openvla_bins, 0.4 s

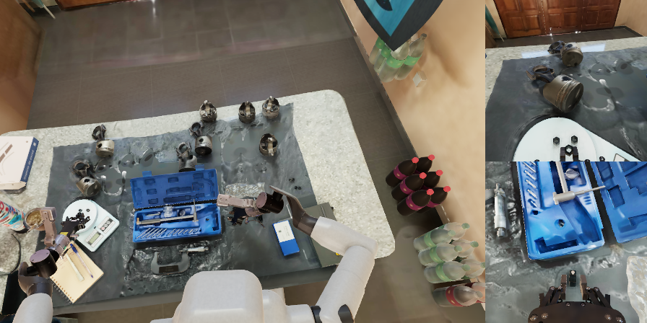R -44 225 1250, -56 31 77, 12 -89 45, 20. L -668 225 1243, 1 -48 88, 100 -1 -2, 11. Camera 1264, -2 -45 -89

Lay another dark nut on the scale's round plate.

128 128 128 128 128 128 80 128 128 128 128 129 128 15
